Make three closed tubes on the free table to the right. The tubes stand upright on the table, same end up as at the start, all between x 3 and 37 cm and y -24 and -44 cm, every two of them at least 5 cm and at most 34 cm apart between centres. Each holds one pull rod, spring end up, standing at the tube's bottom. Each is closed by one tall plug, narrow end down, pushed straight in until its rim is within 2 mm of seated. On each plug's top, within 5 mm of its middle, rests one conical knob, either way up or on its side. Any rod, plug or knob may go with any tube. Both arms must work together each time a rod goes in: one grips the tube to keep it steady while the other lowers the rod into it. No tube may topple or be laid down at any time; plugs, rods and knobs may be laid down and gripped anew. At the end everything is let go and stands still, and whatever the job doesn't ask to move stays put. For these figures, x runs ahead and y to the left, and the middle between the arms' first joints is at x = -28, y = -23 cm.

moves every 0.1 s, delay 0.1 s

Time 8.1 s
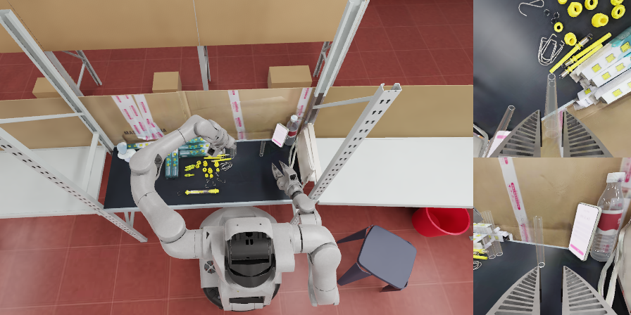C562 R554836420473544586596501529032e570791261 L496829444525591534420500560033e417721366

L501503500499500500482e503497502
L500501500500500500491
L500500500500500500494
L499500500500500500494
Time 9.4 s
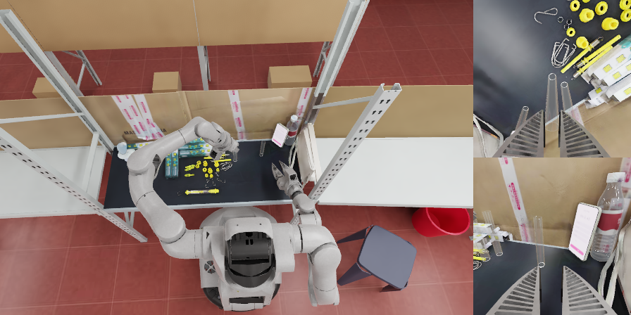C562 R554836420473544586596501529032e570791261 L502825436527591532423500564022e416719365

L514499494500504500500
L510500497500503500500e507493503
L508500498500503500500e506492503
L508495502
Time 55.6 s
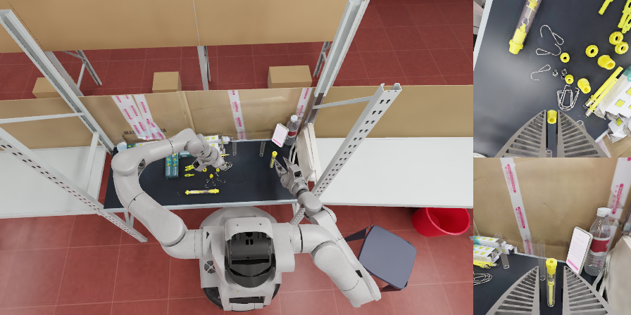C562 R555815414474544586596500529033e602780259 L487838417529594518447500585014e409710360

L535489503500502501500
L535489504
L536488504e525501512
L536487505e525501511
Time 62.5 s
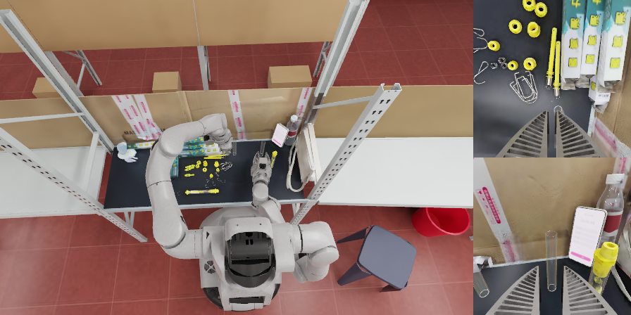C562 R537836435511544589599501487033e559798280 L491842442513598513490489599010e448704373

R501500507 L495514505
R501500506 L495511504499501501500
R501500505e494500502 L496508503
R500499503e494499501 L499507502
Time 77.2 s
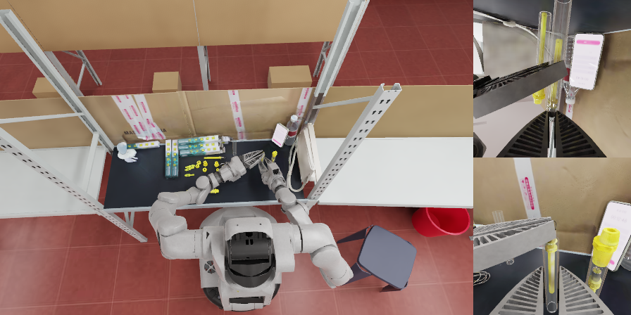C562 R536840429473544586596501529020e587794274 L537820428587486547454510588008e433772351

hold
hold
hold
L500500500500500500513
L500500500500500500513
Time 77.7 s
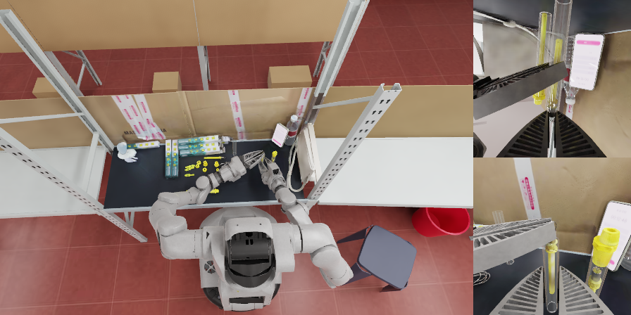C562 R536840429473544586596501529020e587794274 L537821428587486547454510588010e433772351

L500500500500500500509
hold
hold
hold
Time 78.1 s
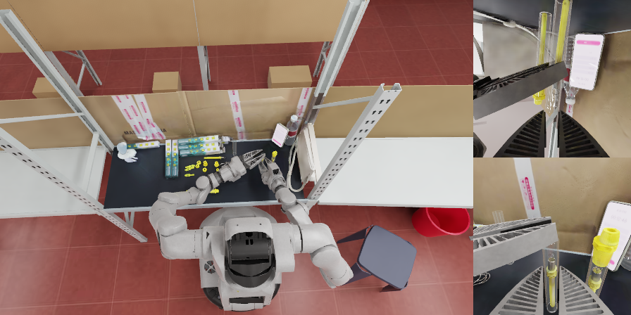C562 R536840429473544586596501529020e587794274 L537821428587486547454510588019e433772351

L493495497
L485490494499499501500
R500501500500500500515 L473496497496498509500
R500501500500500500515 L464504503493498515500
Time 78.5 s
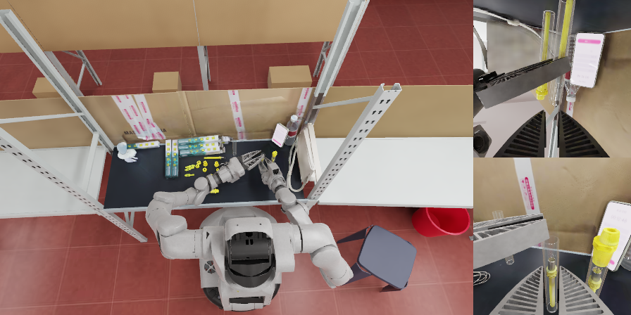C562 R536841429473544586596501529022e587794274 L534819425587489547454511588019e426768351

R500500500500500500511 L457507510491497518500
L458508509491496518500
L474503507495497511500
R502497496 L475503507496498512500
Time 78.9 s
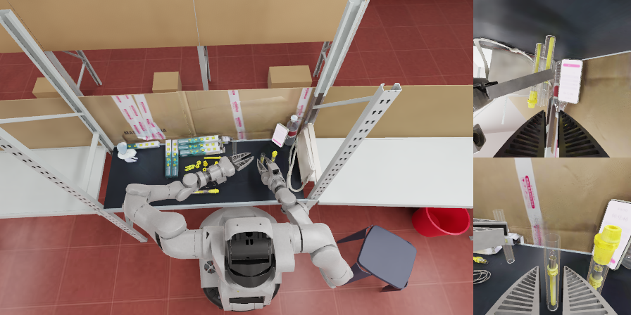C562 R536841429473544586596502529033e587794274 L521823426586513550449513585019e407749351

R503494491 L469511503492498516500
R504496493 L475505505495498511500e478473489
R506495489 L474503507495497511506e480475487
R508492484 L468514501492498516506
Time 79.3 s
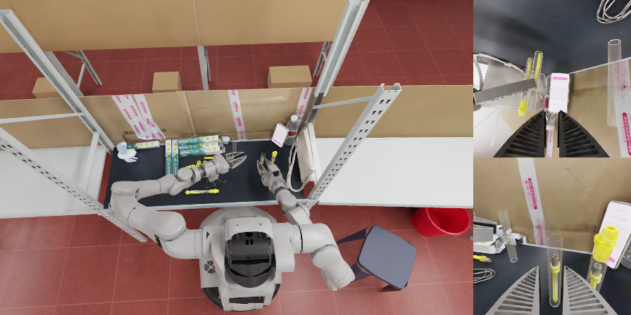C562 R536839426473544586595502530033e588793272 L512826426581531550445512583020e399738348

R506494488 L475508503495498512500
R504497492 L475503506495497511500
R504496494 L468511502492497515500
R503497495 L476506504495498512500
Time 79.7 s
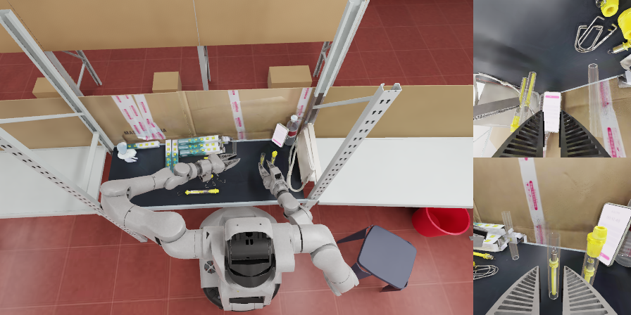C562 R537837421473544586595501530033e590790268 L502831425573550547441511580024e394728344

R503498499 L475505505495498512500
R503498501 L468511502492498515500
R503498502 L476506503495498511500
R502498502 L476505504495498512500
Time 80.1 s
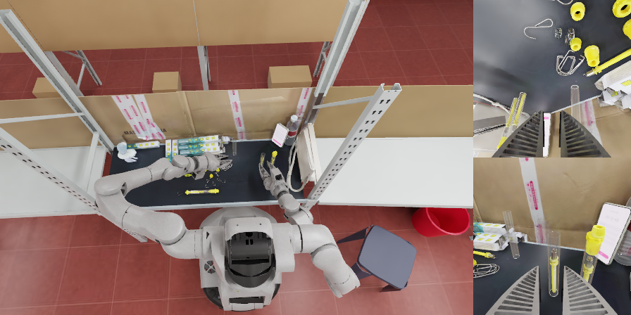C562 R538837420473544586595501530033e590790266 L491834426562565543437508577024e393720344

R502498502 L468511502492498516500
R502498501 L477506503495499512500
R501498501 L478505505495499511500e505491506
L473509502493498513500e508492509
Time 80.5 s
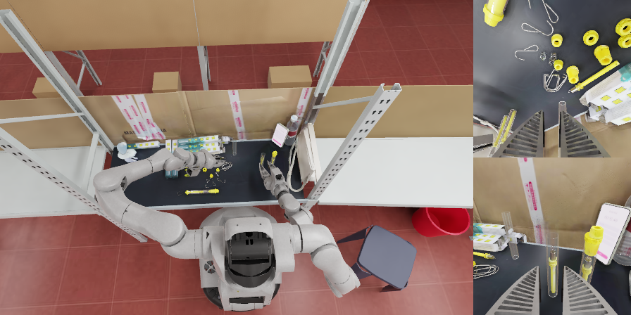C562 R538837420473544586596501529033e590790266 L482837426550578538434505575024e395715346

L475511499494498512500
L482511501496499510500
L486511505497499508500
L487511505497499507500
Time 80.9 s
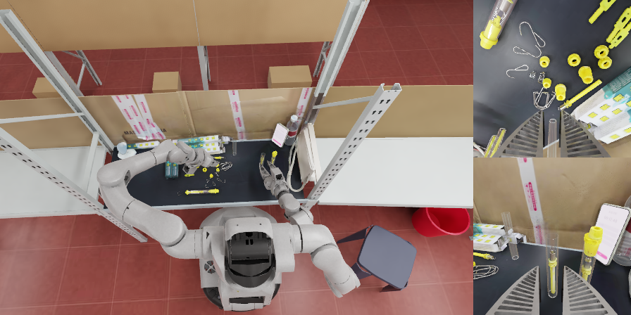C562 R538837420473544586596501529033e590790266 L474841426538587532432502574024e398712350

L489510503497499506500
L491507503498500505500
L496506503499500503500
L499505502
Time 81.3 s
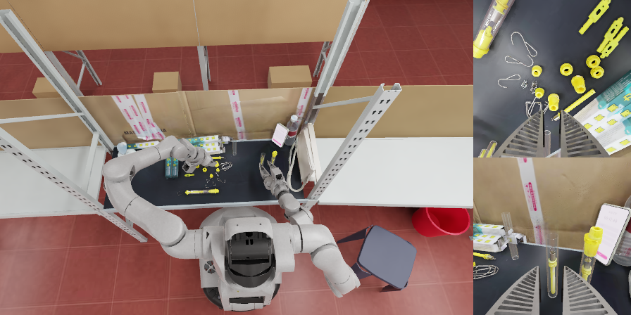C562 R538837420473544586596501529033e590790266 L471845427532590529432501573024e402712354

L500506501
L500506501
L501506502
L501506503
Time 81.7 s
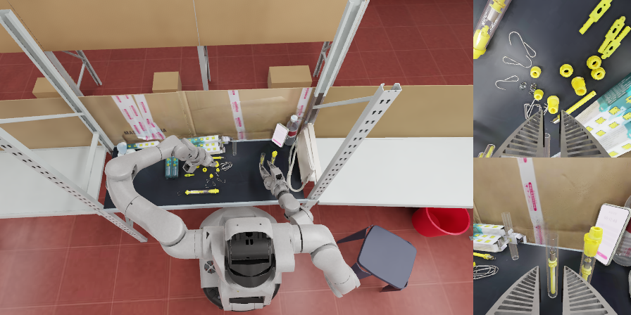C562 R538837420473544586596501529033e590790266 L471847427531591528432501573024e403713355

L500504502
L499501501
L498500502
L498500502
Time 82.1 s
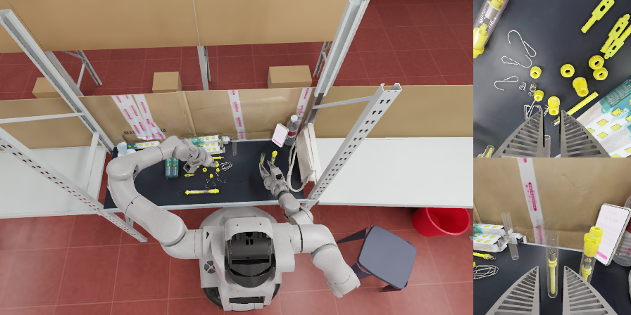C562 R538837420473544586596501529033e590790266 L472848428531591528431501573024e404714356

L498500502
L499500502
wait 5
L502507502500500500504
L504514504500500500505
L506516504
L506515503
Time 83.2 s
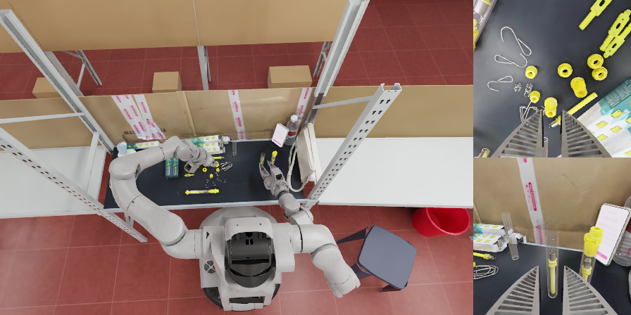C562 R538837420473544586596501529033e590790266 L472851429530591529431500573027e405716357

L506513502
L505511500
L504506499
L502502498
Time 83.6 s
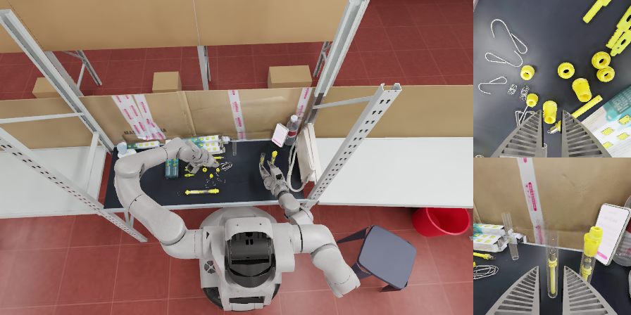C562 R538837420473544586596501529033e590790266 L473856431530591529431500573027e408718359

L502500498500500500482
L502500498500500500482
L501500498500500500491
L501500498499500500495
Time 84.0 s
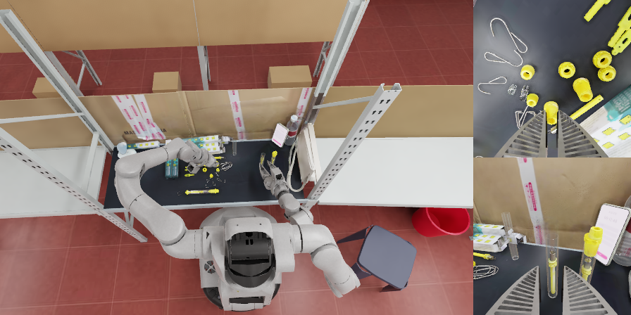C562 R538837420473544586596501529033e590790266 L474856431530591529431499573015e408719360

L501500499500500500495
L500500499500500500495
R498498500500500503500 L500490499500500500505
R496496499499500506500 L499480500
R493492499498499512500 L502469500499497494500
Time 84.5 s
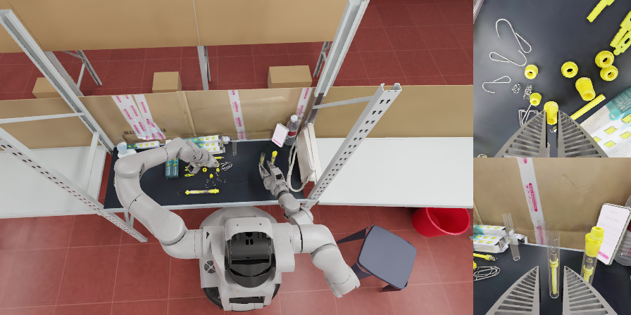C562 R537836420472544586596504529033e590790266 L474854430531591529431500573015e407718359

R489490497498499517500 L504464499497493488500
R488488497498500519505 L505469498496491483500
R488489497497500519505 L506475498497491482500
R488488498497500519500 L506480497497490482500
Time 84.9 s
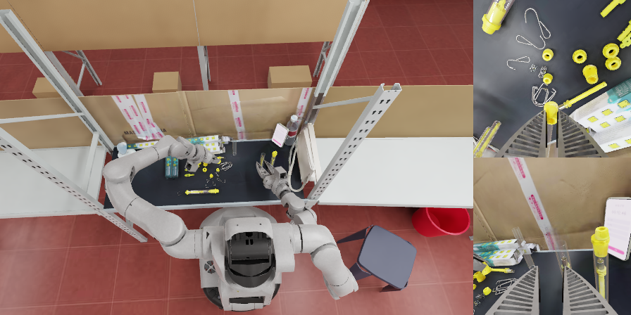C562 R533832419461539583591527530036e587790265 L477842429543585529427515566015e400714352

R488488498497499519500 L506481496496490482500
R488488499497499519500 L506481496496490482500
R488489499496500519500 L506480496496491482500
R487489500496500519500 L506480495496491482500
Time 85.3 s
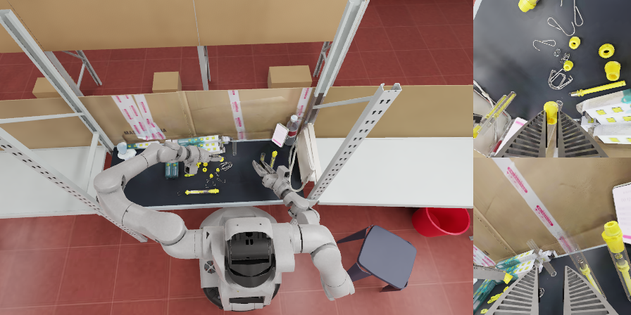C562 R527826418450532581580553528037e584791265 L480833428560573532425537555015e393717344

R487487501497499519500 L506481496496490482500e486512480
R487487501497499519500 L506481495496490482500e488512481
R487487501497499519500 L505485492495491482500
R487487502497500519500 L506483494495491482500
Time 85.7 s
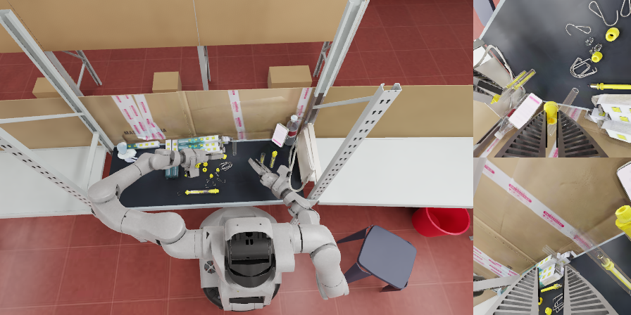C562 R521821418442522578562574525037e579793266 L484825427572558538431558544015e389720337

R487487502497500519500e481505507 L506482495496491482500
R486487502497499519500 L506483494496491483500
R486487503497499519500 L506483494495490483500
R486487504497499519500 L507482494495491482500
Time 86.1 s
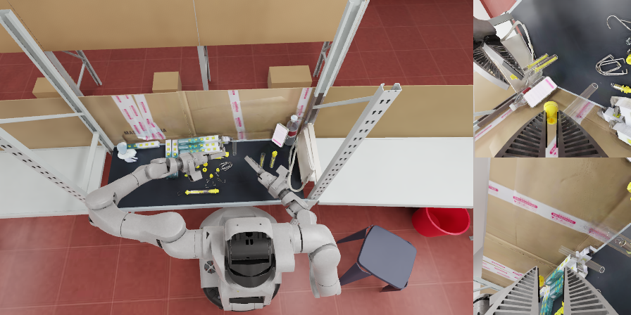C562 R516816418437510577540589521037e573794268 L487817425579540545443576532015e386724332

R485487503497499519500 L506482494496491482500
R484487503497499519500 L506482494496491482500
R482488503497499520500 L507482494496491482500
R482488504497499520500 L506484494496491484500
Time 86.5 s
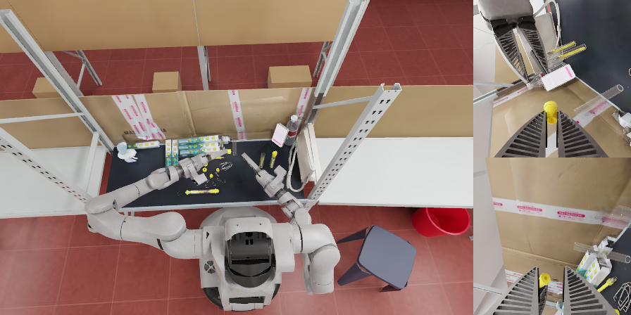C562 R511811419436497577514598516037e567796271 L489808424581521554462590522015e385728329

R482488504497499520500 L506485494496492485500
R485490503498499515500 L504491495497495490500
R489493502498499510500 L502497497499498495500
R492494502499499507500 L502498499
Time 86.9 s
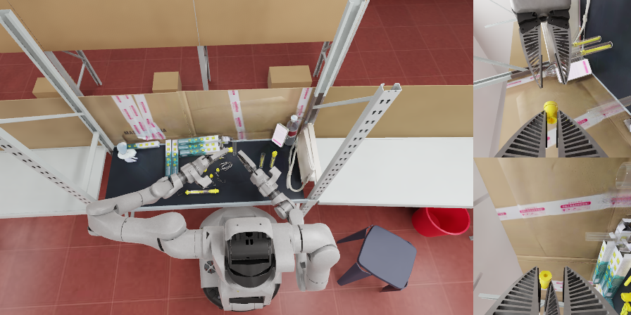C562 R505807420437486577491599511037e561796274 L491803422579510561476596516015e385731328

R492495501499499506500 L502498499499499498500
R493495500499499506500 L501498499
R493495500500499506500
R493496501500499506500
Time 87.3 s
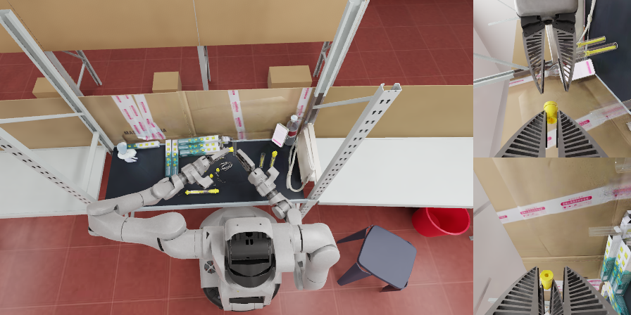C562 R503805421438482577483598509037e559796275 L492802422578508562478596515015e385731328

R495497500500499504500
R496498500
R497498499
R497498499
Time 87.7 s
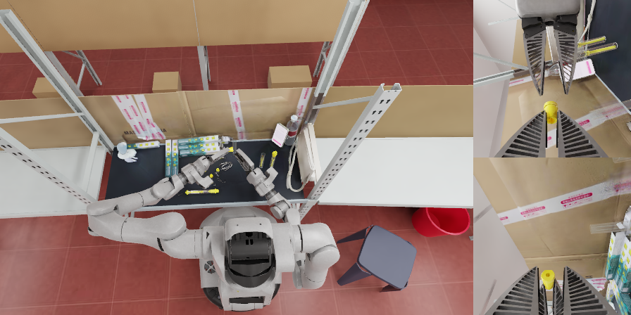C562 R503805421439480577479597509037e558797276 L492802422578508562478596515015e385731327

R497498499
R497498499
R498498499
hold
hold
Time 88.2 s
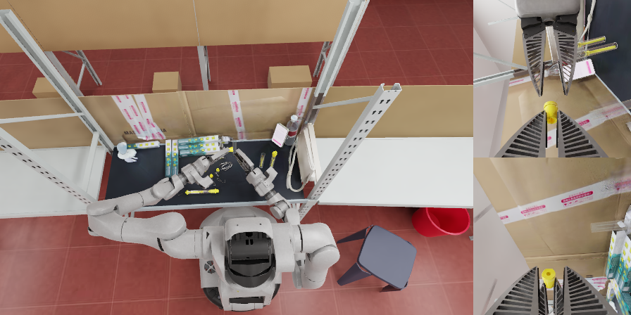C562 R502804421439480576479597509037e557797276 L492802422578508562478596515015e385731327

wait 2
R497498503500501499500
R493496505500502498500
R492497508500502497500
R493499509500502497500
R495500508
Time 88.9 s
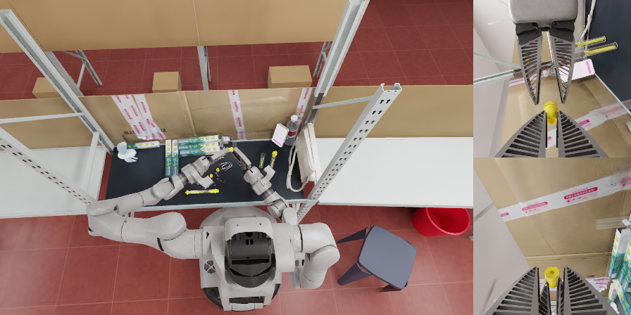C562 R499802422439480577480598509037e555796276 L492802422578508562478596515015e385731327

R497500507
R499502505499501498479
R500503503499501498479
R502502502500501499489
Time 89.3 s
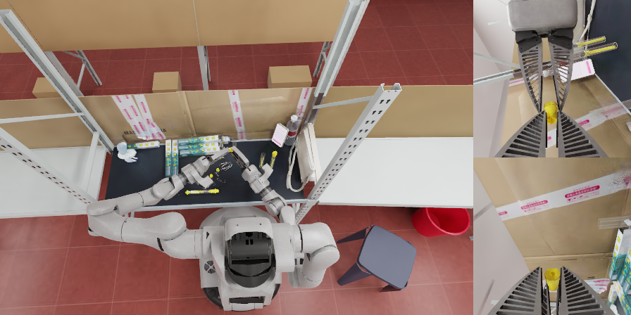C562 R497802424439481577481598509024e554796277 L492802422578508562478596515015e385731327

R502501502500501500495
R502501501500501500495
R502501501500501499495
R502501501500501499505 L500501500500500500514
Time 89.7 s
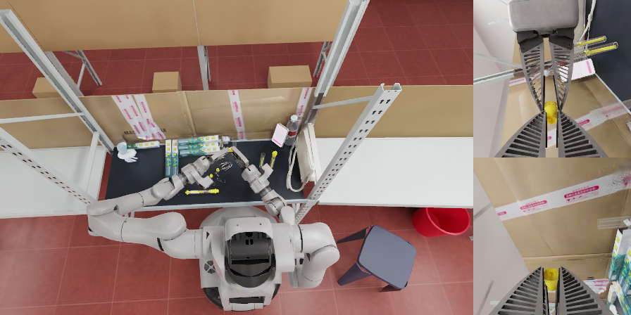C562 R497802424439482577482598509022e554796277 L492802422578508562478596515015e385731327

R502501501 L500501500500500500513
L500500500500500500509
R500502499
R500502499
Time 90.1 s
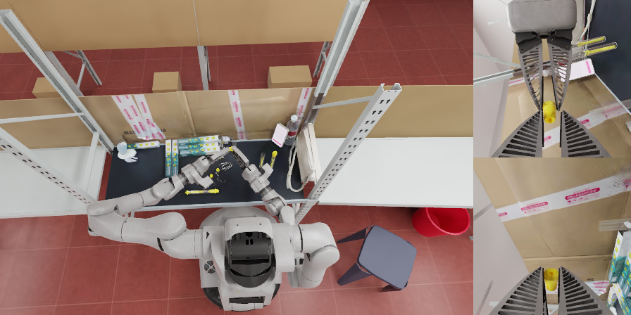C562 R497802424440482578482598509022e554796277 L492802422578508562478596515026e385731327

hold
R507502501500500499500 L491499498
R515504503500500497500 L482498496
R522505503499501490500 L479505495500502507500
R523504502499502485500 L480512494500504515500
R523505500499502482500 L484515495500505518500
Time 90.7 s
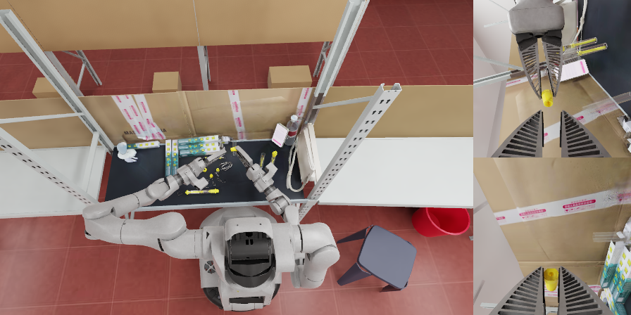C562 R503804426440488579491599509022e557796276 L486805420578514560472595514026e384728324

R524508501498503480500 L488515496500505518500
R525507501498503480500 L490516496500505518500
R526506501499503480500 L491510500501506518500
R525507501499503480500 L491500508503506518500
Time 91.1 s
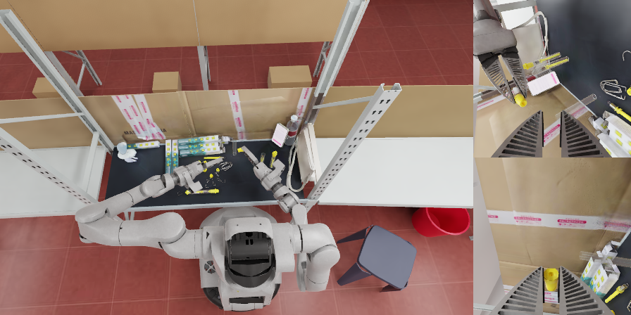C562 R512806426442505581518598507022e562796273 L481816415576537553449585513026e382722320

R525507501498503480500 L492504505503506519500
R525506502498504480500 L492509501502506519500
R524506501499503480500 L492512499501506518500
R523506500499502481500 L493515495499507518500
